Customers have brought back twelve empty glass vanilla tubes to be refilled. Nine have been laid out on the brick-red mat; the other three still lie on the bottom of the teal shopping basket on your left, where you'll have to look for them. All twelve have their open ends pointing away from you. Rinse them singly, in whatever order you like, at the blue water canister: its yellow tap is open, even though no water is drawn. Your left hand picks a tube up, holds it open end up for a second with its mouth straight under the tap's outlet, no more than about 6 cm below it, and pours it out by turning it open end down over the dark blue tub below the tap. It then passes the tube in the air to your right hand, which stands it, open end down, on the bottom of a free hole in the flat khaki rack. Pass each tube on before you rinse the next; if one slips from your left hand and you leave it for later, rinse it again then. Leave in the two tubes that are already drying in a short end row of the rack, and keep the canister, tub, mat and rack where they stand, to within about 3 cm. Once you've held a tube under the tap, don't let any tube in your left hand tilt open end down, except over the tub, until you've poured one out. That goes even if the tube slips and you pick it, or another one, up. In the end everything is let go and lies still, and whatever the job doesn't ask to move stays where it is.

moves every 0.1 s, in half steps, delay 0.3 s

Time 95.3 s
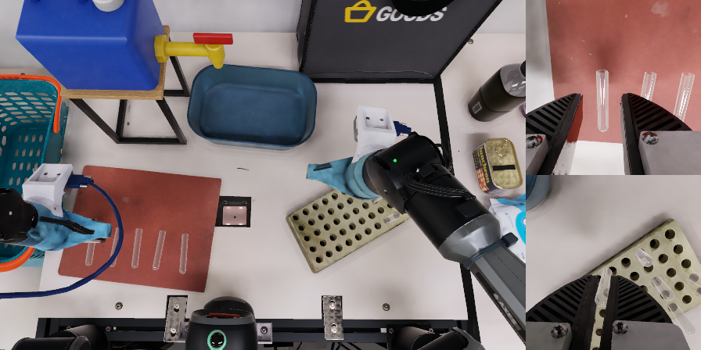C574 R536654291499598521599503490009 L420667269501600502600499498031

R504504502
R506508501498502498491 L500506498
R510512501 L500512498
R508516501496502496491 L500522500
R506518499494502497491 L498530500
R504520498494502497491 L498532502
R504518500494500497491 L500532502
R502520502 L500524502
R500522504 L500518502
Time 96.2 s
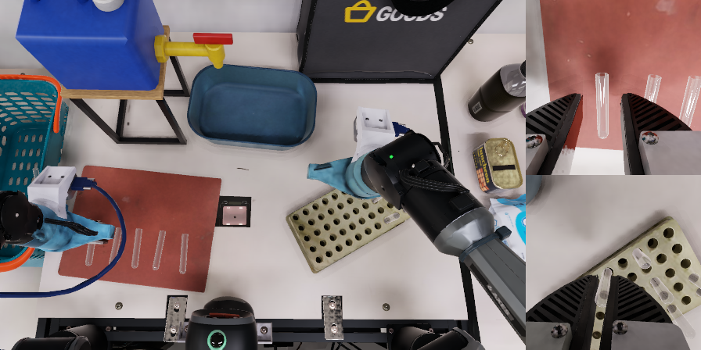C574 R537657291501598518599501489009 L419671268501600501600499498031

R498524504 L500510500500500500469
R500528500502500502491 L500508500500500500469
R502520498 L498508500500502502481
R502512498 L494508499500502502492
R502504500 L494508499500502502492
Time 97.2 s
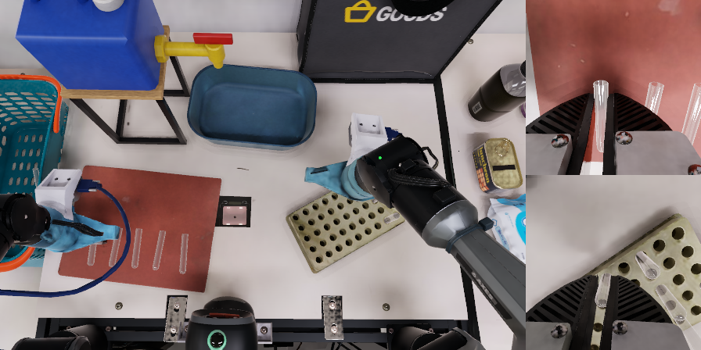C574 R537662291501598517599501490009 L420674269502600502600498498009

L541434530535506509492
L564420544549504505492
L590416560565500486492
L607416572573498469492
L624420581577502448492
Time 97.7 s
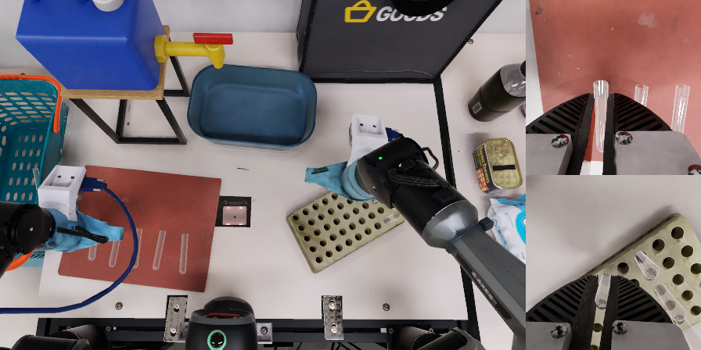C574 R537663291501598517599501489009 L425667272497599516600504493009

L632424582576508437492
L638426583575518439492
L645424585573522443492
L640424581566522456492
L596442559548510471492
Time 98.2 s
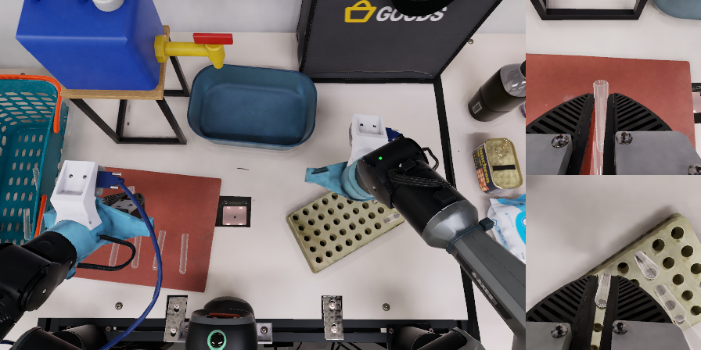C574 R537663291501598517599501489009 L448655288524576561597481485009

L588444562548506479492
L580448577553496491492
L585446594560490494492
L565442612563476506492
L544440622563466512492
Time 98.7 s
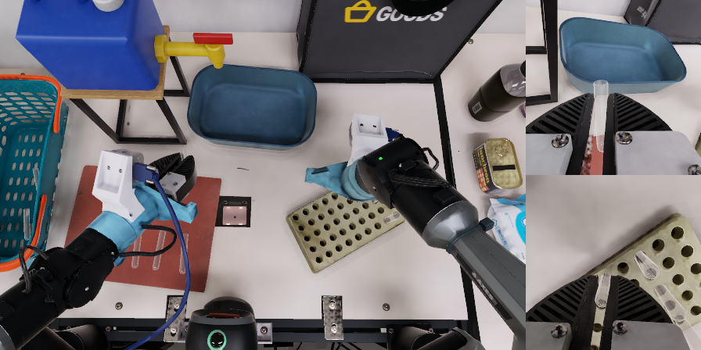C574 R537663291501598517599501489009 L471646302544543579589472465009

L525448614558460515492
L512456603552458515492
L505464574537466511492
L503468552529474507492
L500474526516486502492
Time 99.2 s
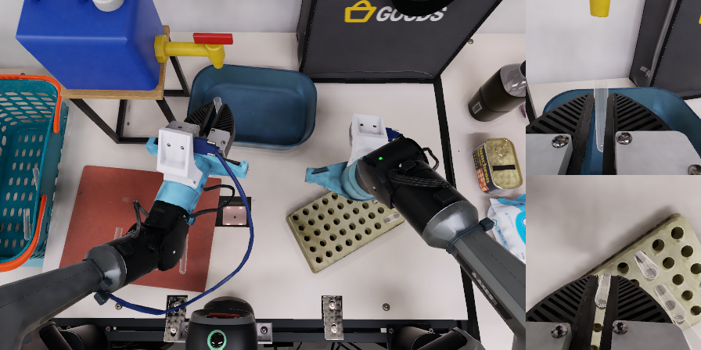C574 R537663291501598517599501489009 L481640325525513596597495475009

L501480512510492499492
L500482504506496495492
L502484502504498496492
L502484500504498496492
L502484500504498496492
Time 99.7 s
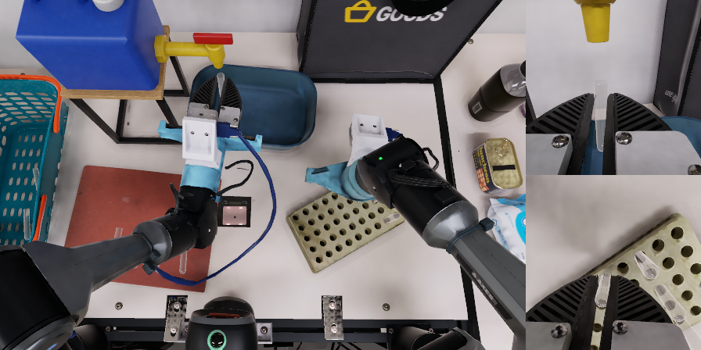C574 R537663291501598517599501489009 L481638332515503599599503485009

L502484502504498496492
L502484502504498496492
L502484502504498496492
L502484500504498496492
L502484500504498496492
L502484500504498496492
L502484502504500496492
R500500500500500500517 L502484502504500496492
R500500500500500500517 L502486502504500496492
R500500500500500500513 L502486502
L502486502
L502486500
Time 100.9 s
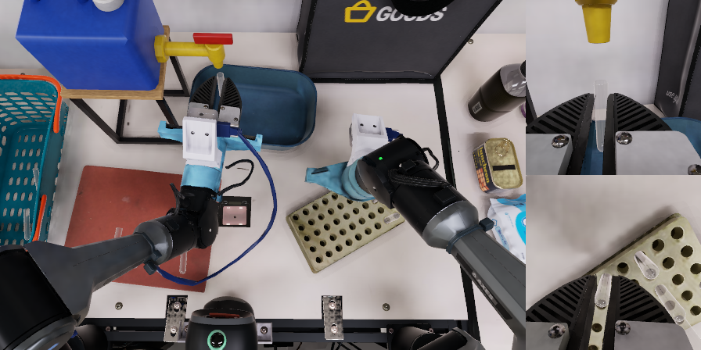C574 R538663291501598517599501489023 L481638332514503599599503486009

L502486500
L502488500
L502488500
L502488500
R498494500 L502490500
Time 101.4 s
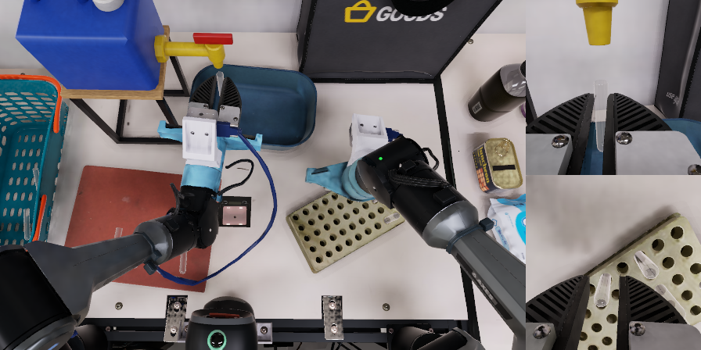C574 R538662291501598517599501489024 L481638332514503599599503486009

R498488500 L504490500
R498474500 L504490500
R498462498 L504490500
R495444494504494500505 L502492500
R493434489508490499505 L502492500
R488428483514482501500 L506494499499500492492
R482424480520474500500 L510494499499500488492
R478424478526466500500 L530498495493504465492
R475424474530462499500 L546504494485506445492
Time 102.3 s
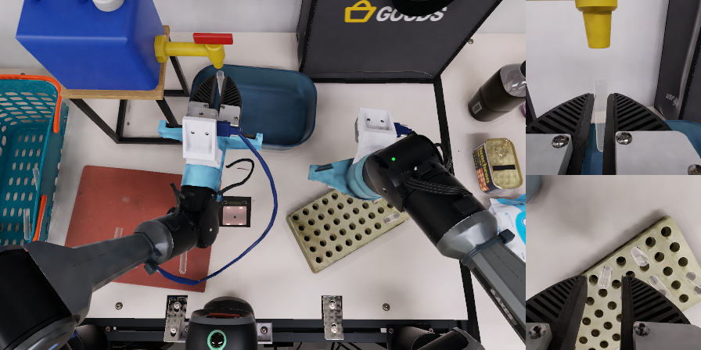C574 R537652290500598522600502492029 L482637332514502599599502486009

R477428470532460499500 L564508492474508412492
R477432468532460499500 L573514489463508389492
R475436474530462503500 L569512489458504371492
R472438481527464506500 L559510490453500366492
R467444487521468510500 L544506494451496364492
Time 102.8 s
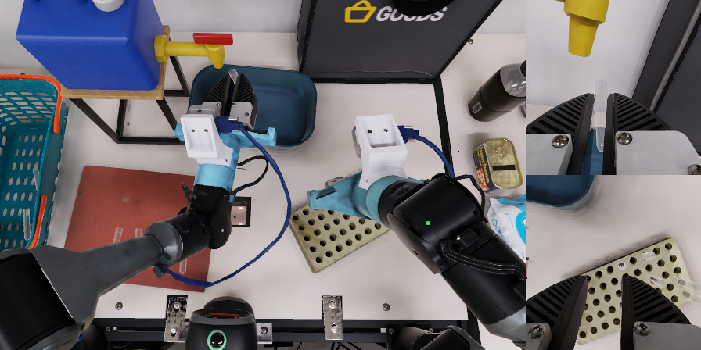C574 R533637285491591541599503516029 L491635331518503598590459485009

R463450489515470511500 L532502495451494364492
R457454492509472515500 L518494498451488364492
R455454496506474520500 L508484501451484364492
R454452500506476522500 L500480502453482364492
R454452502506476522500 L494480505453480364492
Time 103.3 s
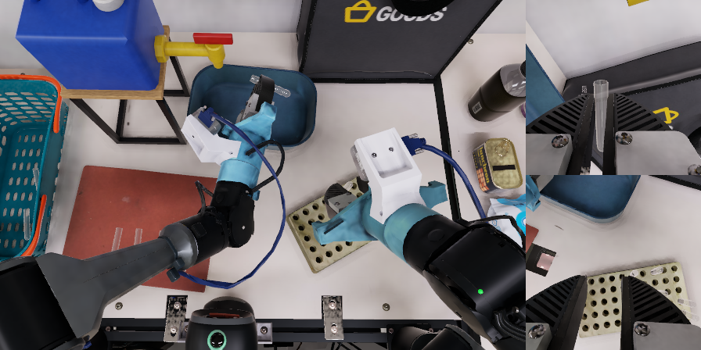C574 R528627282477584549593504537029 L500636330521515597518402511009

R454450502508476521500 L492482505453476366492
R454450504508476521500 L491482507451474366492
R454450502510474521500 L492484505457478384492
R454450502512474521500 L494486503464482401492
R454450504514476521500 L498490500476488434492
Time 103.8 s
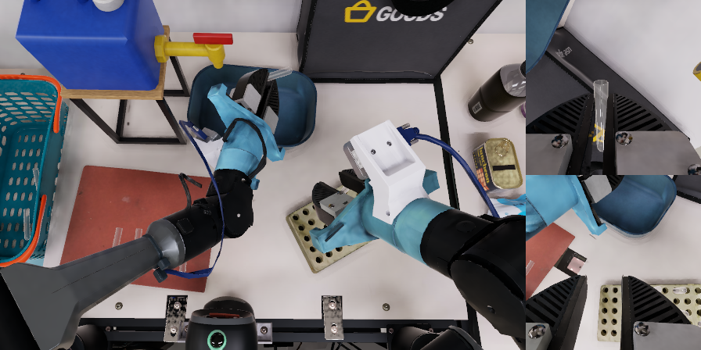C574 R521620282459579546585515550029 L500632330522524594431436533009

R454450504514476521500 L500492500484494457492
R456454506514478521500 L498492482493506485492
R456458506514478521500 L495490464498514502492
R459470508514482517500 L489490425508532521492
R461480510511486513500 L486492393513548535492
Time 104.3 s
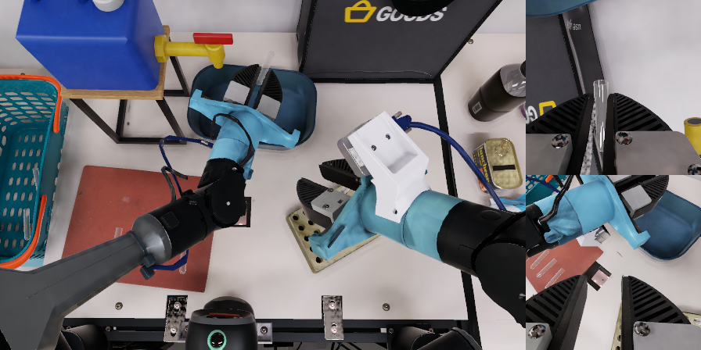C574 R513612281443569543574521564029 L499630330525528593407479531009

R465498513507492509500 L491490362522560544492
R469512513503494506500 L497488346526568546492
R471518511 L502490353530564541492
R475518508 L505492367530560537492
R478512506 L507498401523544528492
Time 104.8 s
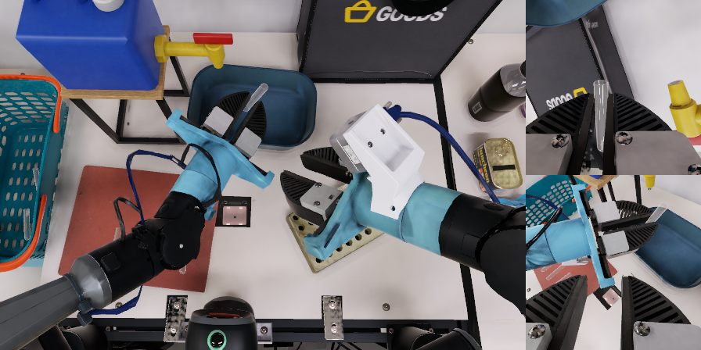C574 R508609283434562543567522571029 L495627310545525585426457552009

R482508506 L505500427516532521492
R486504503 L502506460507518513492
R488502503 L500508478503510510492
R490500501 L501510488501504506492
R490500501 L499510490
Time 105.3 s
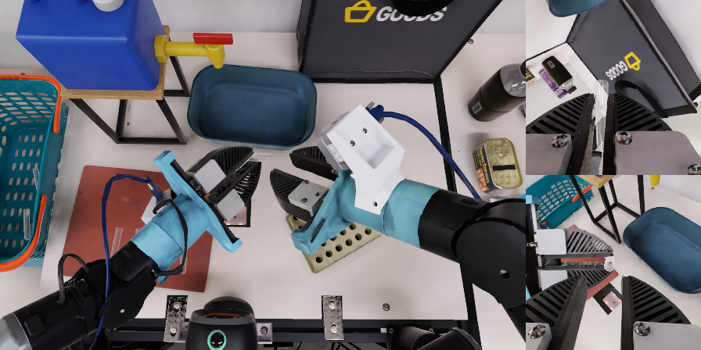C574 R505612284434561543567522571029 L496624292565522573452438562009

R490500501 L497510492
R490500501 L496508496
R490500501 L496506496
R490500501 L496506496
R490500501 L498506496
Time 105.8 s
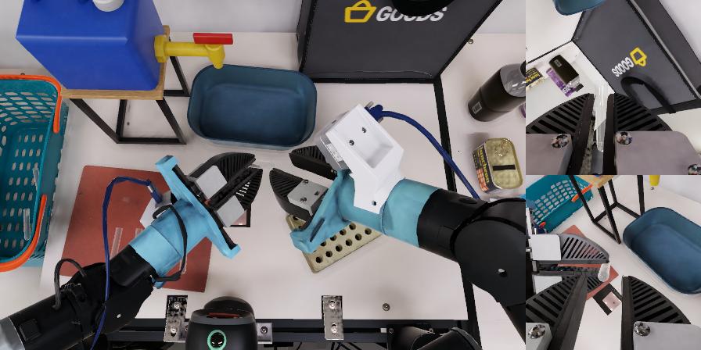C574 R505612285434561543567522571029 L496625291565523572454437562009

R492500501 L496506496
R494498501 L496506496
L496506496
L496506496
L496506496
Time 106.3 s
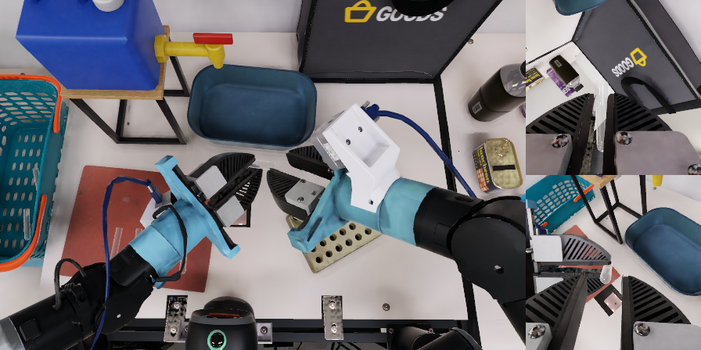C574 R504612285433561542566523571029 L496625291565523572454437562009

L498506496
L498506498
L500504498
L500504498
hold
hold
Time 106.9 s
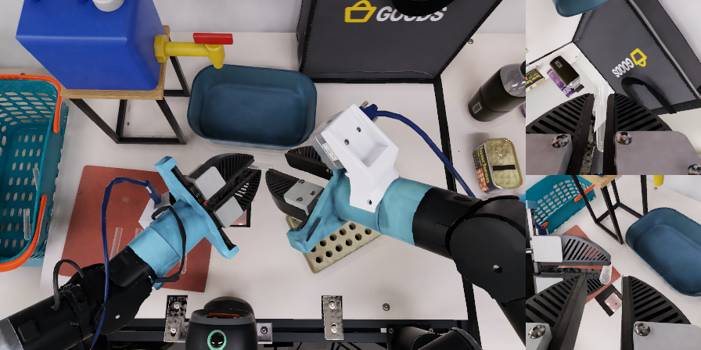C574 R504612285433561542566523572029 L496625290565523572454436562009

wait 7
R496504502
R492510503
R483520508
R477530510
R475540510
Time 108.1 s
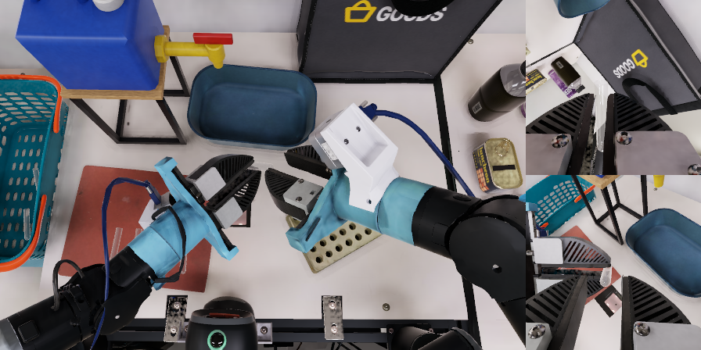C574 R503612285433561542566523572029 L496625290565524572454437562009

R477544510
R483536508
R488528505
R494520503
R500514498
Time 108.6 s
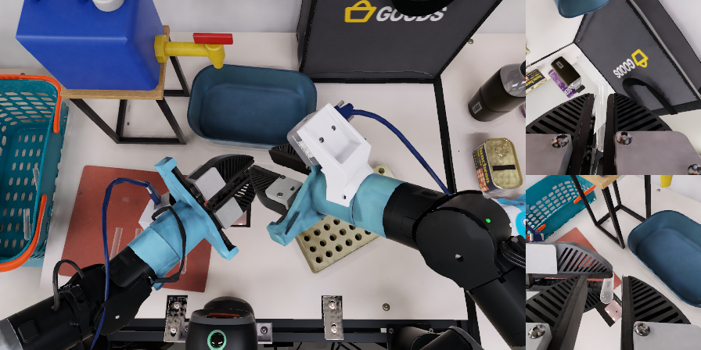C574 R498617287432560542566523572029 L496625290565524572454437562009

R502512496500500498471
R504512496500500498471
R504512496498500498484
R501510494498500498491
R503510494498500498491
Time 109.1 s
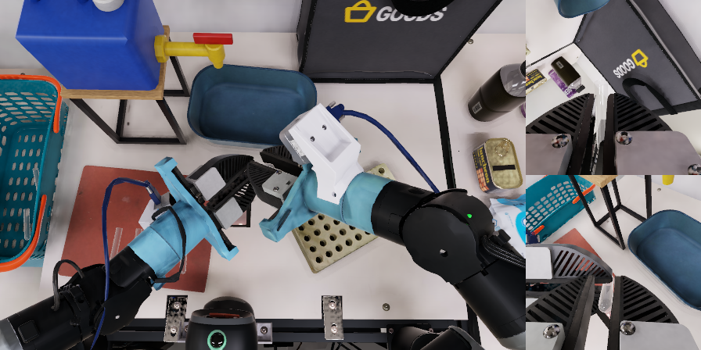C574 R497618288433560543566523571009 L495625290565524572454437562009

R503510494498500498491
R501510494
R501510494
R501510494
R501510494
R503510494
R503510494
R502508496
R502506496
R502506496
R502506496
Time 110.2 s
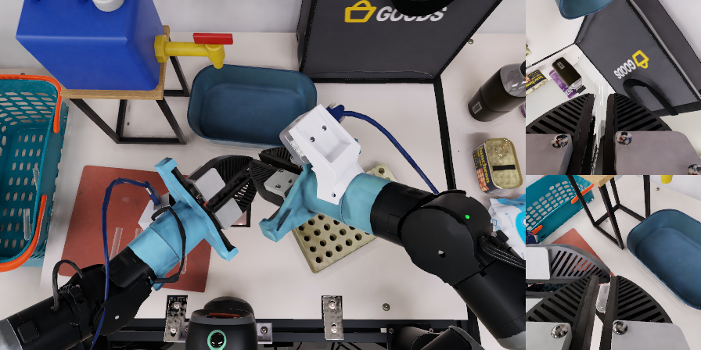C574 R497619288433560543566523571009 L495626290565524572455437563009

R502506496
R502506496
R502506496
R502506496
R502506496
R502506496
R502506496
R502506496 L500498502500500500519
R502506496 L500498502500500500519
R502504498 L500498502500500500514
R502496502
R500494502
R500494502
R500494502
R502494502
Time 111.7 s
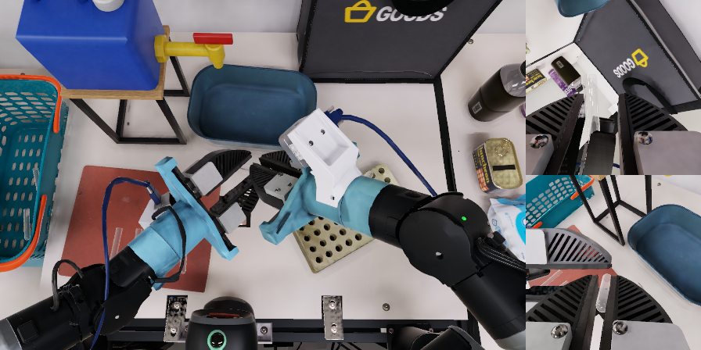C574 R497620287433561542566523571009 L496625290566524572455436563026

R500494502
R510492503 L493502491500502502500
R518488504 L485500485
R545494504491508495491 L461510474508506519500
R571502503485516489491 L438518466515510535500
R604522500470536479491 L412540464526516560500
R624532498463550471491 L400562461529522578500
R640550495456568464491 L392580462533530595500
R648562494456578456491 L390588460534536605500
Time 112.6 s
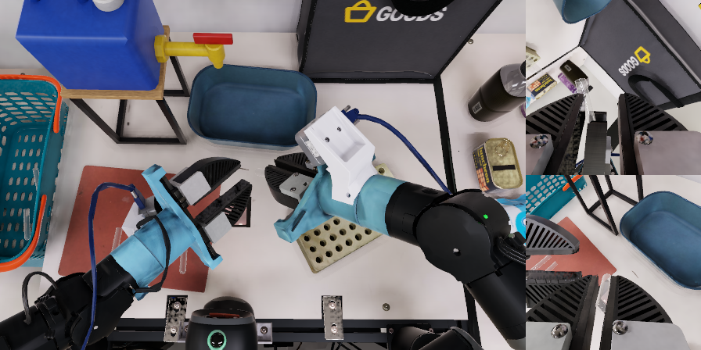C574 R507623287440569540572525564009 L488625286566528570468426559027

R636576491458580458491 L388592460529542612500
R622584492460580460491 L386592463523546614500
R588590494467562471491 L384592461509552616500
R564594494470550481491 L386584461499558615500
R538576498481530490491 L386578461478568611500
